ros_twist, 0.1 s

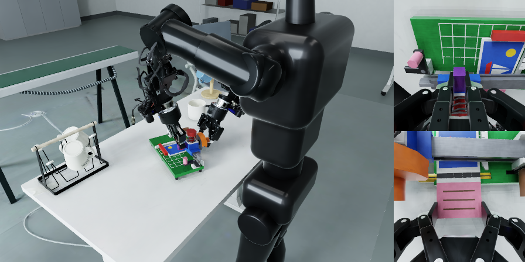R 330 -47 31, 21 43 -88, 88 -47 -1, 70. L 327 95 96, -17 -20 -96, 89 -45 -7, 16. Camera -257 801 704, 50 -69 -52, -81 -59 0

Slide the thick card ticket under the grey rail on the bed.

right_twist: {linear: {x: 0.013, y: -0.003, z: -0.001}, angular: {x: 0.00, y: 0.00, z: 0.00}}
right_gripper: {position: 0.067}
left_twist: {linear: {x: 0.000, y: 0.000, z: 0.000}, angular: {x: 0.00, y: 0.00, z: 0.00}}
left_gripper: {position: 0.000}
